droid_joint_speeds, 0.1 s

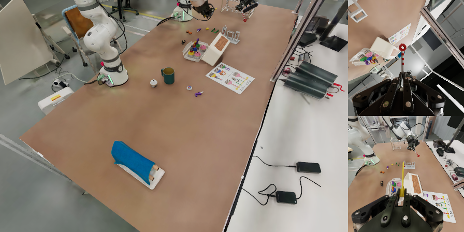R joints 14 -6 18 -122 51 132 -84, 460 -99 364, 4 67 -74, 100 -7 -1, 17. L joints -30 26 38 -119 -93 81 -1, 569 306 274, 6 -99 -9, 77 -1 64, 8. Camera 861 -1148 858, -32 50 -81, 86 50 -3

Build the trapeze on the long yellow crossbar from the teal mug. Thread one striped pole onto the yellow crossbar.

[0.00, 0.00, 0.00, 0.00, 0.00, 0.00, 0.00, 1.00, 0.00, 0.00, 0.00, 0.00, 0.00, 0.00, 0.00, 0.99]
